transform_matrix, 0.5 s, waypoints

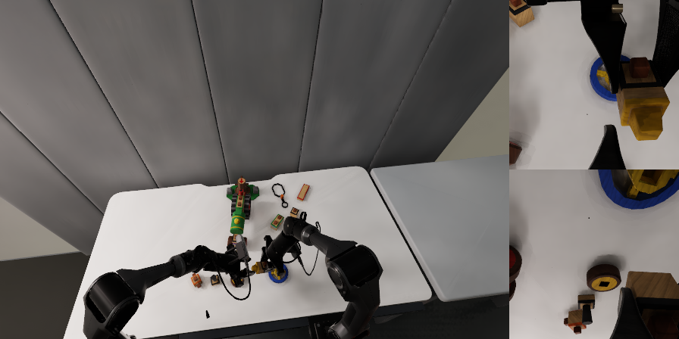R 233 -94 108, -18 41 -89, -97 -20 10, 31. L 227 -35 131, 7 -68 -73, -98 -19 8, 44. Camera -75 -47 1007, 65 -4 -76, -9 -100 -3
right matrix: 0.135 -0.974 -0.179 0.233 -0.888 -0.199 0.415 -0.094 -0.440 0.103 -0.892 0.108; gripper: 0.031
left matrix: 0.198 -0.978 0.071 0.227 -0.709 -0.193 -0.679 -0.035 0.677 0.085 -0.731 0.131; gripper: 0.044

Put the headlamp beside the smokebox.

right matrix: 0.136 -0.973 -0.184 0.233 -0.886 -0.203 0.416 -0.094 -0.442 0.107 -0.890 0.108; gripper: 0.000
left matrix: 0.531 -0.603 0.595 0.308 -0.404 -0.798 -0.448 0.070 0.745 -0.002 -0.667 0.170; gripper: 0.045
